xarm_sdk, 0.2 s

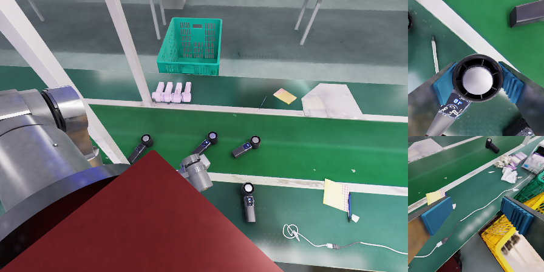R 511 -399 233, 74 -5 -67, -4 -100 3, 74. L 229 327 100, 10 23 -97, 98 -20 6, 54. Base. Head 43 56. Camera 40 55 881, 41 39 -82, 69 -73 -1
right.set_servo_cartesian([511.3, -399.0, 232.7, 177.5, -47.6, -0.3])
right.set_gripper_position(850)
left.set_servo_cartesian([228.7, 327.5, 100.2, 176.6, -14.1, 79.5])
left.set_gripper_position(621)
base.move(0.0, 0.0, 0.0)
head.move(43.0, 56.1)

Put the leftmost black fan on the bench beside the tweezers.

left.set_servo_cartesian([228.9, 328.2, 63.2, 176.6, -14.2, 79.4])
left.set_gripper_position(467)
head.move(42.9, 56.0)
